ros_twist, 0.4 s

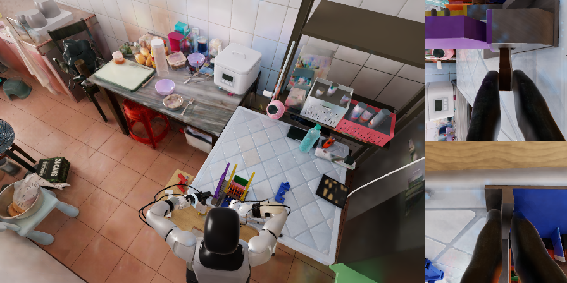R 239 -77 44, 22 -7 -97, 40 92 2, 9. L 306 72 59, 48 -75 -46, -46 24 -86, 12. Camera -139 36 1199, 57 3 -82, 8 -100 2

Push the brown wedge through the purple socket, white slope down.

right_twist: {linear: {x: 0.003, y: 0.012, z: 0.000}, angular: {x: 0.04, y: -0.02, z: 0.03}}
right_gripper: {position: 0.001}
left_twist: {linear: {x: -0.016, y: -0.027, z: 0.001}, angular: {x: -0.03, y: 0.02, z: -0.05}}
left_gripper: {position: 0.000}
